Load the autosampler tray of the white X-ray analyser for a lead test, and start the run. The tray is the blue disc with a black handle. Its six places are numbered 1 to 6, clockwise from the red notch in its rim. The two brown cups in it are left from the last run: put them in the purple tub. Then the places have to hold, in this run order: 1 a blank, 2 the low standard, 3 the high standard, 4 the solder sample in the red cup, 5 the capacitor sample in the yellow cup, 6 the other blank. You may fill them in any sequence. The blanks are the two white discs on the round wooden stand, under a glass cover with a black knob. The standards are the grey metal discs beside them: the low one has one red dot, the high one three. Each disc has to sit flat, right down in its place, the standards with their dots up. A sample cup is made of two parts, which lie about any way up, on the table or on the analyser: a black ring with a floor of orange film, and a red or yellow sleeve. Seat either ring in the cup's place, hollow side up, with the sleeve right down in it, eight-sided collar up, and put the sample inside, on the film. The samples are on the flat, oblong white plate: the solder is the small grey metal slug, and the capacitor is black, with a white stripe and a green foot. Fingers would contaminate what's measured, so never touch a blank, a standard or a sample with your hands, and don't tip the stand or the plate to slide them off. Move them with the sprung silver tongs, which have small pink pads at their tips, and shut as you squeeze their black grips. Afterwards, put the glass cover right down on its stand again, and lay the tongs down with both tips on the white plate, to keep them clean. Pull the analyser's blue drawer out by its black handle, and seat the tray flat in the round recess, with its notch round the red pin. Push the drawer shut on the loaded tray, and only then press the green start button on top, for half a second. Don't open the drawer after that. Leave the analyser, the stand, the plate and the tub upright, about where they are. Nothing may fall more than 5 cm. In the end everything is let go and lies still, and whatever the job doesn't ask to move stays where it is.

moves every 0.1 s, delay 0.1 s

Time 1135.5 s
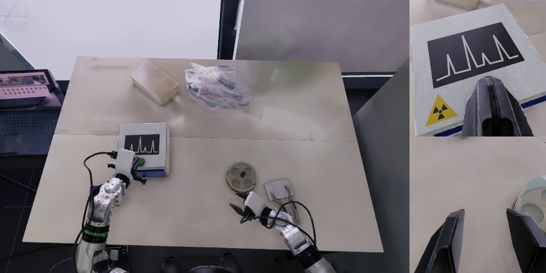C564 R526734303425543550555501583038e582704238 L447715333520553582597501476000e429696252

L502521497
L501521497
L502520498
L502516498
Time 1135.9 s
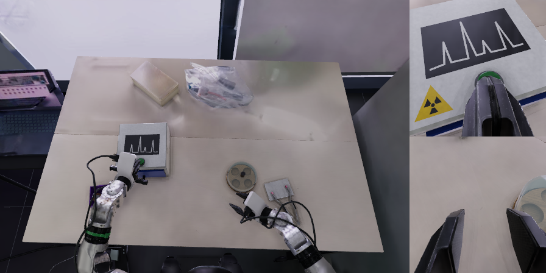C564 R526734303425543550555501583038e582704238 L447720332520554582597500477000e429698251

L502512498
L502512496496501500500
L502512496496501500500
L502512495496501500500
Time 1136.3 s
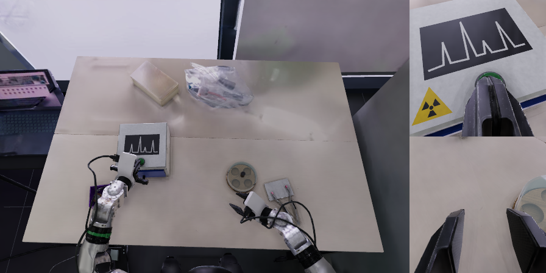C564 R526734303425543550555501583038e582704238 L447721333520553583597500476000e429698251

L502511495496500500500
L502504496496500500500
L502496496497501500500
L500487489498501500517
